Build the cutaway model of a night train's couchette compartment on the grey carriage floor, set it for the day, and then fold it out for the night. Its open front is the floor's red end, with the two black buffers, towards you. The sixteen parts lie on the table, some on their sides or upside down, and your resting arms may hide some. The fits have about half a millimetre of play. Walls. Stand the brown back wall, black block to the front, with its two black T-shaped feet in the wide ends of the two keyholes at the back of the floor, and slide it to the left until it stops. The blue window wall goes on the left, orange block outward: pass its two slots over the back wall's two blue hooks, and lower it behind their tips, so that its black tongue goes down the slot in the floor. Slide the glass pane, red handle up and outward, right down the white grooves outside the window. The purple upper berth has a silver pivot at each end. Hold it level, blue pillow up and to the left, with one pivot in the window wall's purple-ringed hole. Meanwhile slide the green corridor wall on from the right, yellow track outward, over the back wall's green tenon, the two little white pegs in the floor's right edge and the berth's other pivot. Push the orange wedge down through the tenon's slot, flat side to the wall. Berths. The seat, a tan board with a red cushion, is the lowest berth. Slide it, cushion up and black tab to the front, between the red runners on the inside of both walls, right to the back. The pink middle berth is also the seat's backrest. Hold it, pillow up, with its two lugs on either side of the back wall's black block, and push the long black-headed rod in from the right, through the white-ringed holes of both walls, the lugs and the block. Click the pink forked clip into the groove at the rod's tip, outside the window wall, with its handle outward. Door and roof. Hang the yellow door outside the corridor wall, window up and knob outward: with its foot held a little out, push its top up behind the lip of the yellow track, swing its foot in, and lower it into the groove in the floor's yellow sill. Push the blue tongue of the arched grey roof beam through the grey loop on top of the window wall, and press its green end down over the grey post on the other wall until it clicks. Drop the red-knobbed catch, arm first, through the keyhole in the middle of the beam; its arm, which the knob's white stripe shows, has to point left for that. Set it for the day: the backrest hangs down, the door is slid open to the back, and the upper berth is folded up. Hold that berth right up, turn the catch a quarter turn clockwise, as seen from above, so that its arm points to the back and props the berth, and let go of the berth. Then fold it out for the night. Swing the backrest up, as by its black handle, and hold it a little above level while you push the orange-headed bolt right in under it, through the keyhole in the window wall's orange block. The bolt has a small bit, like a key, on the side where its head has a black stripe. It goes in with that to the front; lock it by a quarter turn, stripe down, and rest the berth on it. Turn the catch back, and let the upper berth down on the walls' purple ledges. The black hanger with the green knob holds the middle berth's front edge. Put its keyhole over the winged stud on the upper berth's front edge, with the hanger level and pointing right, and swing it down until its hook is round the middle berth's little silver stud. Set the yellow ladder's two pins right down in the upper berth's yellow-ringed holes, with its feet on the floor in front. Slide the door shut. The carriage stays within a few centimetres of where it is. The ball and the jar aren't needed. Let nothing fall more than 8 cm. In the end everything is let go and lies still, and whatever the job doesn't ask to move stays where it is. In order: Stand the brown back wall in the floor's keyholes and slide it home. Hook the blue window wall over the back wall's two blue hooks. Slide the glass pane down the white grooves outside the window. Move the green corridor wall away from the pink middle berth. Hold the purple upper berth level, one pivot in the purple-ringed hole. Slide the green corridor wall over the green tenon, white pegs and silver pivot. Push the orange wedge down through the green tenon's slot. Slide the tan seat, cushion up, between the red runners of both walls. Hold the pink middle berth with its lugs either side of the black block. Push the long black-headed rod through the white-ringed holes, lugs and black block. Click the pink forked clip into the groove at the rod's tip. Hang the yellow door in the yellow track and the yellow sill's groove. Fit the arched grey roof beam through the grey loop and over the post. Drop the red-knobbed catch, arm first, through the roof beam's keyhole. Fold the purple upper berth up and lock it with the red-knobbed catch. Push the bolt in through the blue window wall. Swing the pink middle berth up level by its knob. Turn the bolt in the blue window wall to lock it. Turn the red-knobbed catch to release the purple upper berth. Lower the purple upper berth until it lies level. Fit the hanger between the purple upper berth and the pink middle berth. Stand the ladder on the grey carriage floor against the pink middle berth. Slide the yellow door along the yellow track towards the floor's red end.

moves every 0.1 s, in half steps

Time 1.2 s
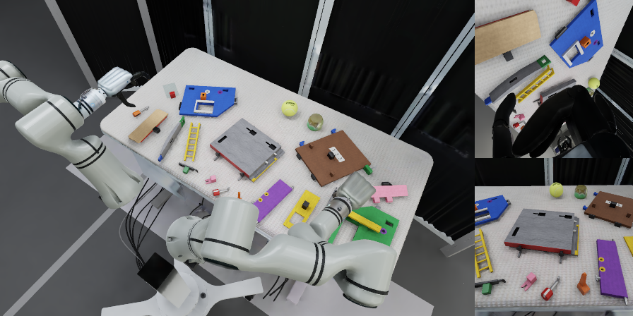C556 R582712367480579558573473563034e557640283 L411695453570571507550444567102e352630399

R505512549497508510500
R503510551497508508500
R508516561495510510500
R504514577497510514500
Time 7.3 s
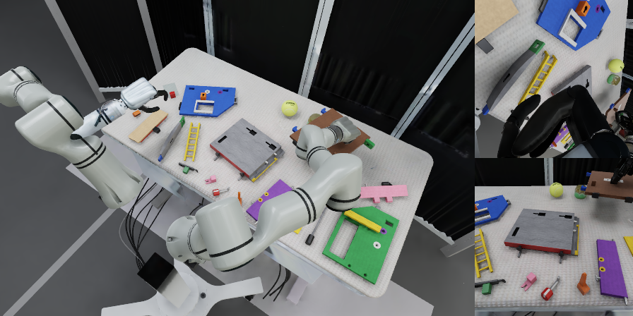C556 R578709416460580545577502563015e553633324 L433699441561579509571441538033e357638403

R467444513502474500490 L560510462517520510500
R469450513502476500490 L558512464513520507500
R471450513502476500490 L558512466513518509500
R462448514502472500490 L560512464517520512500
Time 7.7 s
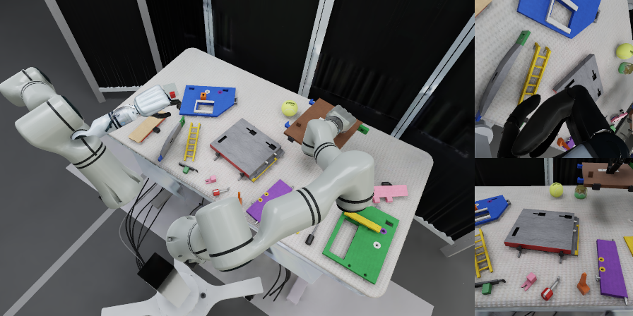C556 R571699418452579538564502577015e555625320 L444701435556582512580443521033e361641406

R467450513502476500490 L556510463513520509500
R463466508502474500490 L556510465513518509500
R457480506502472500490 L560510462515520510500
R462488502500474498490 L558508464513518507500
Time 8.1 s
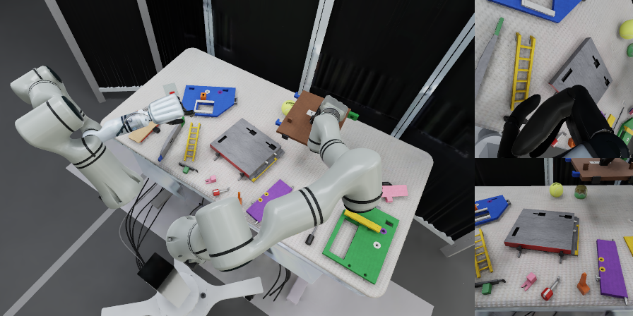C556 R562693420445579529548501587015e555620317 L456703428551585514585448504033e367643409

R458504498500474498490 L558510466515520510500
R448518495500470500490 L562512464517522512500
R454520493500474500490 L551508471513518507500
R454522495502474500490 L547508477513520507500
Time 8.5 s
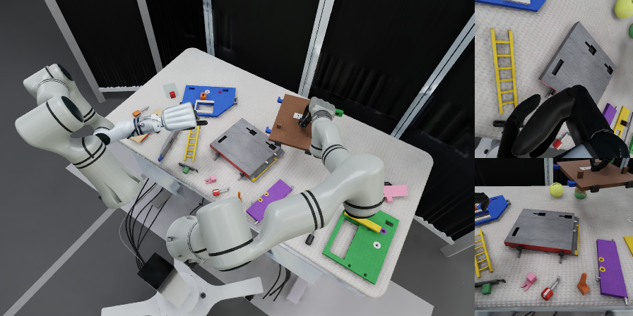C556 R552696419441579518531501595015e556622315 L466705422547587516588454487033e373644413

R446528493502470498490 L548512481517524510500
R454524493500476500490 L538510486513520507500
R458522496500476500490 L529508489512516505500
R450526495500470498490 L527508491512516505500
